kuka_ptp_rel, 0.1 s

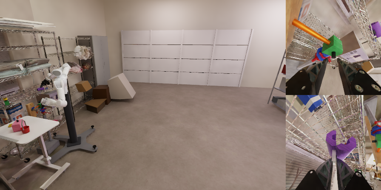R joints 117 -37 -138 -122 -97 -9 -14, 399 -385 246, 71 19 -68, -47 85 -25, 8. L joints 96 -54 -57 -118 -77 37 10, 319 -35 40, 36 -79 -50, -36 -61 71, 31. Camera -412 2536 1026, -32 -88 -35, -94 35 0

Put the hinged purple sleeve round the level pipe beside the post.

R: PTP_REL {A1 -0.29, A2 -2.44, A3 0.44, A4 -0.30, A5 1.58, A6 0.92, A7 -1.33}
R: GRIP(0.0)
L: GRIP(30.8)
